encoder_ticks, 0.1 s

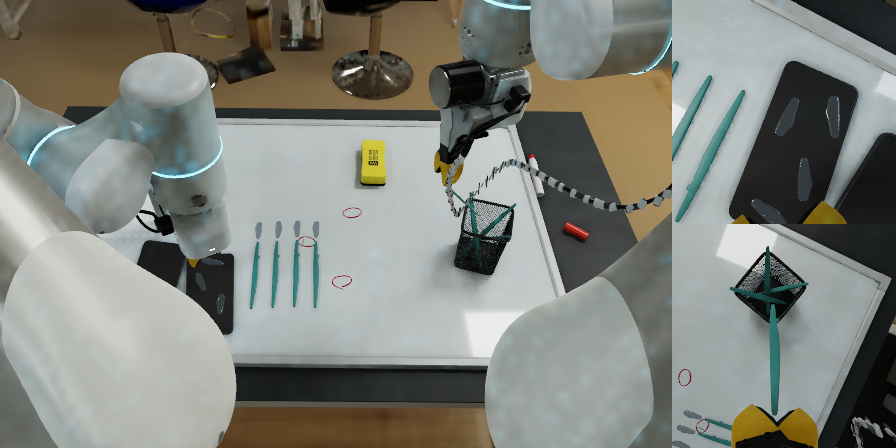R joints -159 84 -9 128 -28 44 169, 625 -146 258, -1 1 -100, -94 -35 1, 6. L joints 134 60 31 119 68 61 32, 633 225 68, 1 0 -100, -38 93 0, 23. Camera 61 34 836, 64 -3 -77, -3 -100 1
236,3004,1944,3500,1728,2544,3976,6,3568,2728,2400,3407,2818,2747,2417,23

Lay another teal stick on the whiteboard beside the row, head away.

234,3011,1949,3499,1730,2540,3976,0,3565,2750,2426,3419,2824,2758,2416,23
